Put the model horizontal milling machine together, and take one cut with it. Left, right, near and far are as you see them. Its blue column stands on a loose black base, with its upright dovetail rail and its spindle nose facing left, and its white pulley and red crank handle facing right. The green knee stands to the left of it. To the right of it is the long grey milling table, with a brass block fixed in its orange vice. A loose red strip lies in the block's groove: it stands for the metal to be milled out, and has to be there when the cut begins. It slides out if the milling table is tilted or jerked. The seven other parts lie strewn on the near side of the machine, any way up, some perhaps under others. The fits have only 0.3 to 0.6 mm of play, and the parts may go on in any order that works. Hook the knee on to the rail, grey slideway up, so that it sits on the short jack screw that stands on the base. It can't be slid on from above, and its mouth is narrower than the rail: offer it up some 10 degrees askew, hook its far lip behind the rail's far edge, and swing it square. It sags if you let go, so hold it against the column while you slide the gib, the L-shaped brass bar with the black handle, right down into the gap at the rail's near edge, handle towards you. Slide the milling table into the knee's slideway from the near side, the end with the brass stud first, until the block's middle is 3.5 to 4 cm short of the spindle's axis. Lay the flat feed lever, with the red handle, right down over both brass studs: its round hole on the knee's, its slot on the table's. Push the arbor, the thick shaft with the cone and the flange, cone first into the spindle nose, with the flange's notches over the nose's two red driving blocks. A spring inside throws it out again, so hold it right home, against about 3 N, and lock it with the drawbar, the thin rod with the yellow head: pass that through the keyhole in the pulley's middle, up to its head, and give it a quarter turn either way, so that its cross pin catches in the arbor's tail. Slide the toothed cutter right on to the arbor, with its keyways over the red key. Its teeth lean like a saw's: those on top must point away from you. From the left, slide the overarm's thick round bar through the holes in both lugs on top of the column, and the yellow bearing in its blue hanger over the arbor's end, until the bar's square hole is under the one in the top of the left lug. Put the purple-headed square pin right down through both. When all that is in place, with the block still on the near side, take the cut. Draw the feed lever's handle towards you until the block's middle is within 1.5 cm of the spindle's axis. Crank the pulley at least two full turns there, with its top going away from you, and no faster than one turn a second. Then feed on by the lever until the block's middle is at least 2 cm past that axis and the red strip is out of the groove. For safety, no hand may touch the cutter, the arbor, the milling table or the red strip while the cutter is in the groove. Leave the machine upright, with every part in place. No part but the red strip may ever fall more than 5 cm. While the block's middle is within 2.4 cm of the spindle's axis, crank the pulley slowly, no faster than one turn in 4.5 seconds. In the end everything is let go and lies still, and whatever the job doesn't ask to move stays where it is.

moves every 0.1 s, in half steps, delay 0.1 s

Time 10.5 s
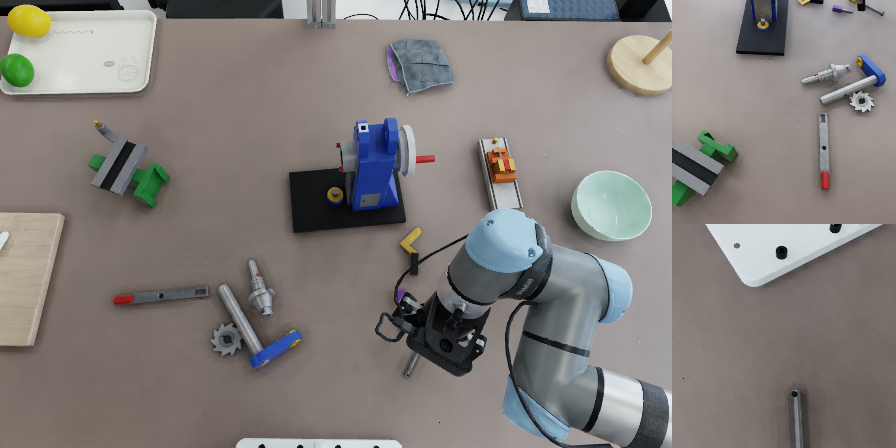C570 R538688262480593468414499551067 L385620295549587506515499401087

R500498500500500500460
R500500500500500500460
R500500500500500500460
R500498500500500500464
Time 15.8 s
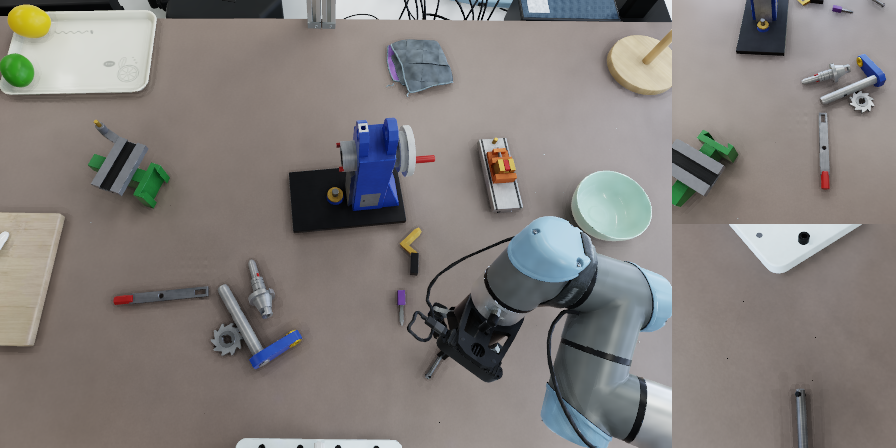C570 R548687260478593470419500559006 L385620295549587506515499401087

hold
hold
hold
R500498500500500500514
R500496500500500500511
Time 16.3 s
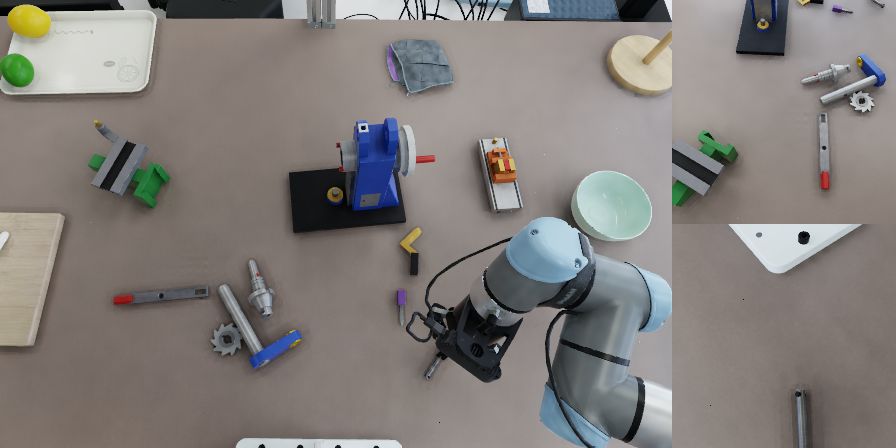C570 R548687260478593470419500559006 L385620295549587506515499401087

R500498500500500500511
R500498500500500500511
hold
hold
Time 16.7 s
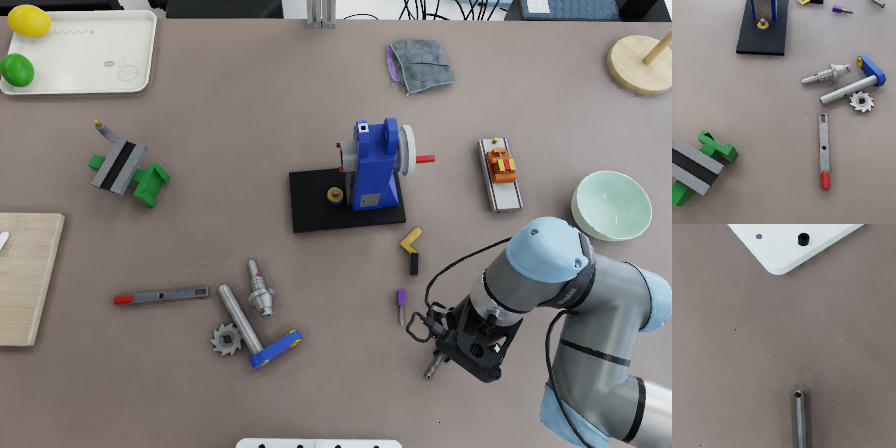C570 R548687260478593470419500559017 L385620295549587506515499401087

hold
R500492504506508496500
R495472512517530485500
R493448522529552476500
R493440522533558476500
R495450518527548480500
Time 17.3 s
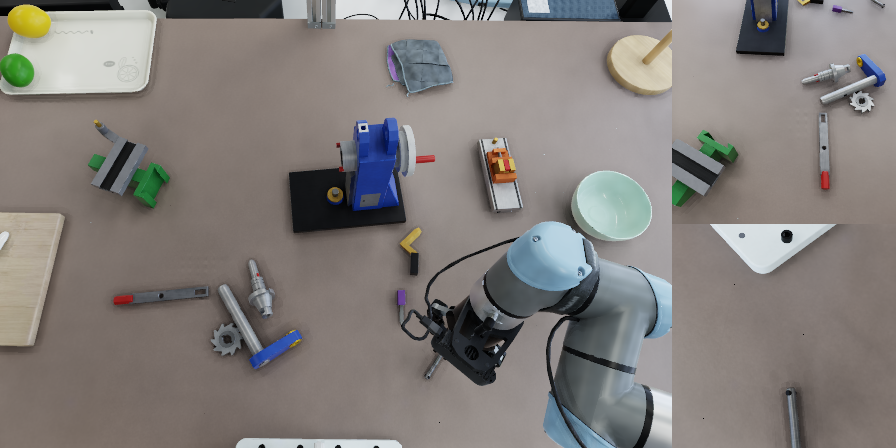C570 R548684262480595477425500566017 L385620295549587506515499401087

R499466512517532487500
R500480506510518493500
R500492502504508498500
hold
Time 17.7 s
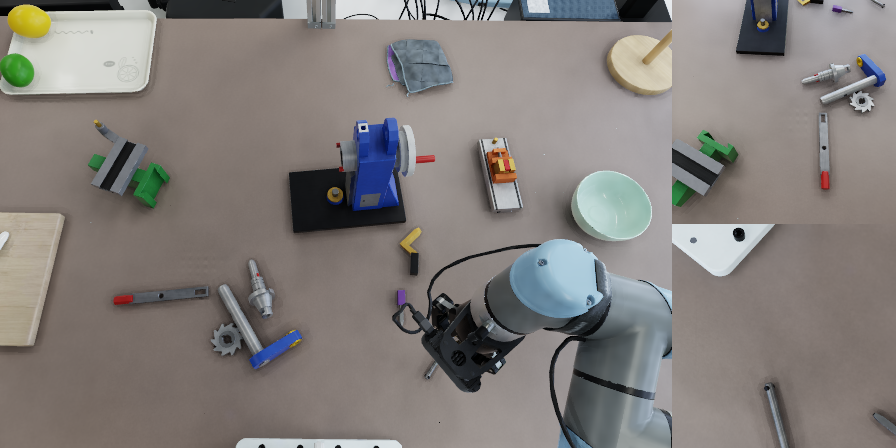C570 R547679264484598489437498577017 L385620295549587506515499401087

hold
R500500500500502500500
R500502502502504498500
R498504504502510498500
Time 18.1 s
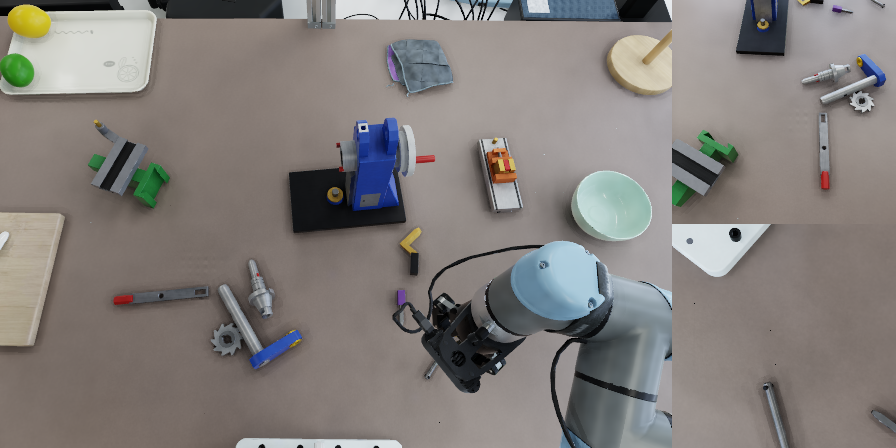C570 R547679264484598490438498578017 L385620295549587506515499401087

R498506508504516496500
R499508510504524494500
R497508514504532494500
R497510516506540494500
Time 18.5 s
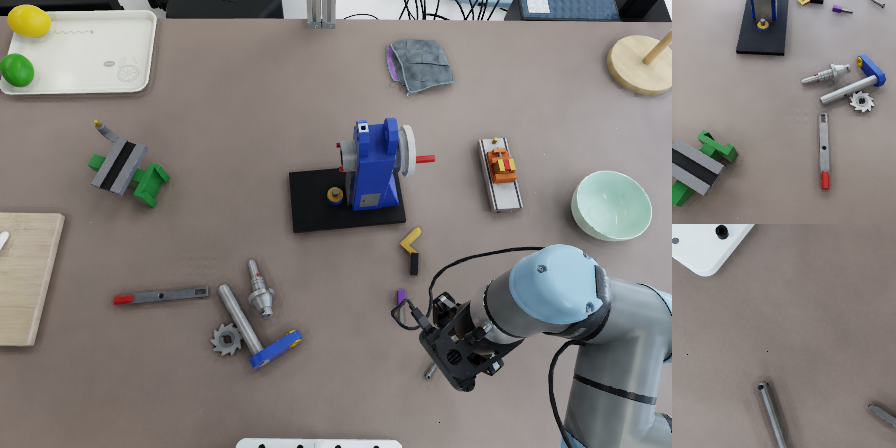C570 R547679264485599492443498582017 L385620295549587506515499401087

R495512520506546492500
R495514524508552492500
R495514526510558491500
R496514528512564493500
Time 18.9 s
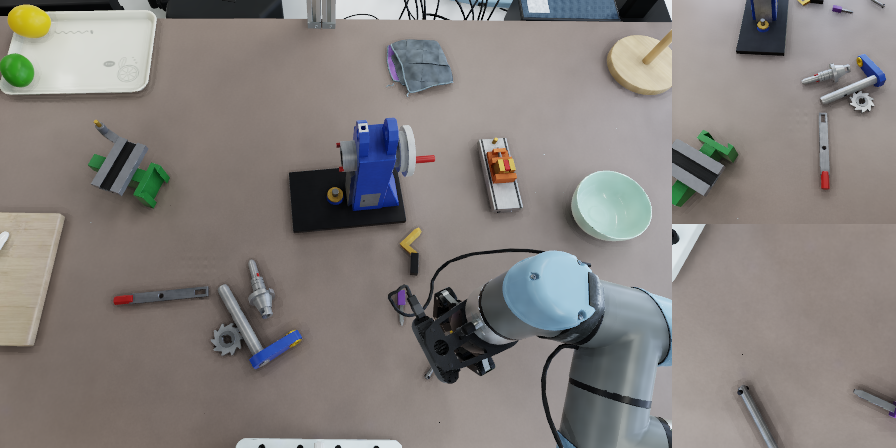C570 R547681267487599497459497591017 L385620295549587506515499401087

R494514530512570493500
R494514532514574495500
R492514535514578497500
R492514537516582499500
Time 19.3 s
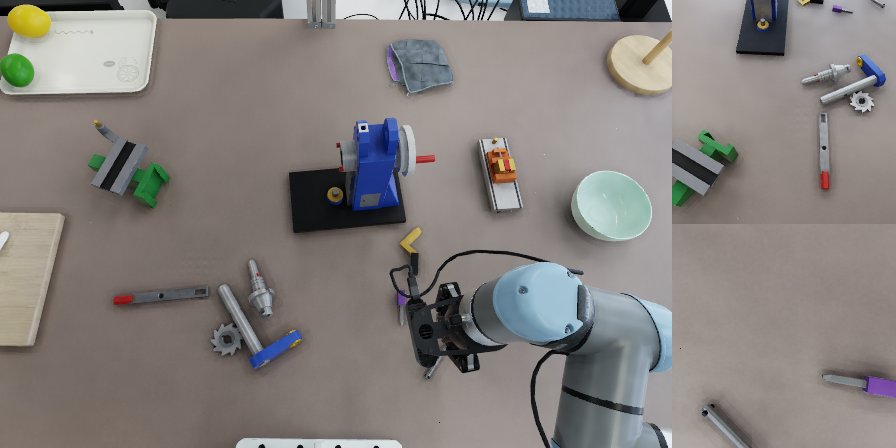C570 R546682270490599505486493599017 L385620295549587506515499401087

R490512537518584501500
R490510539518586503500
R490508539520588505500
R488506539521588509500
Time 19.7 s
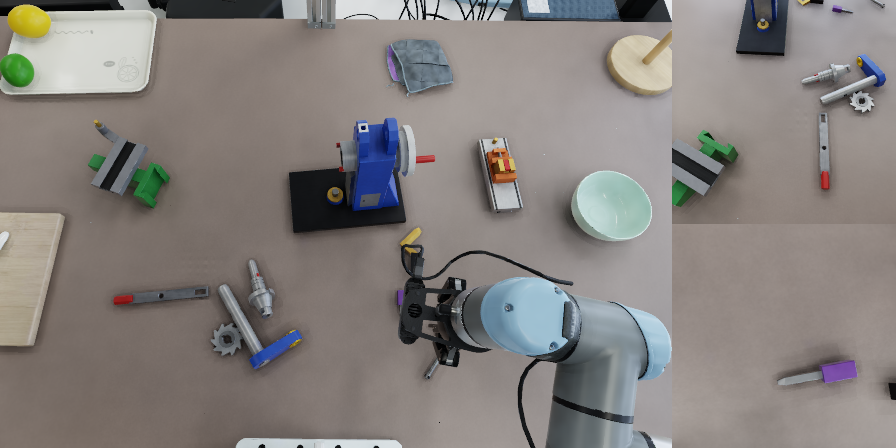C570 R545683274494599515521486597017 L385620295549587506515499401087

R488504539521588511500
R488502539523588513500
R486500539523586517500
R486498537523584519500
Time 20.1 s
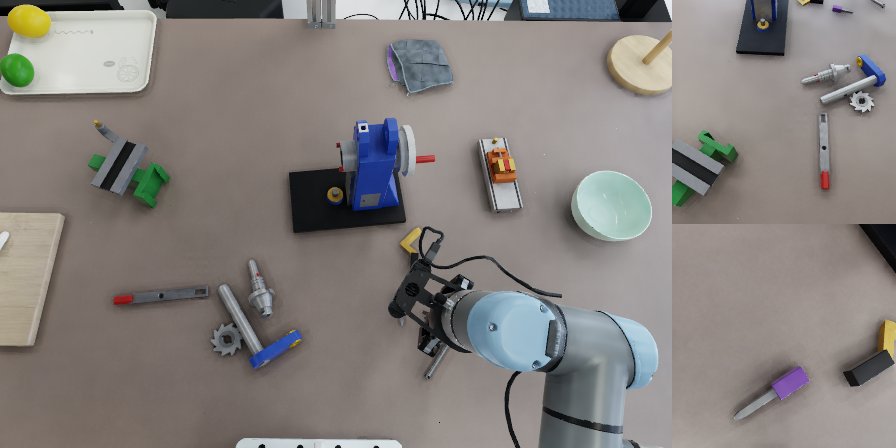C570 R544684279497597526555480581017 L385620295549587506515499401087

R486496537523582521500
R486494535523580523500
R486494535523576525500
R486492533523574525500
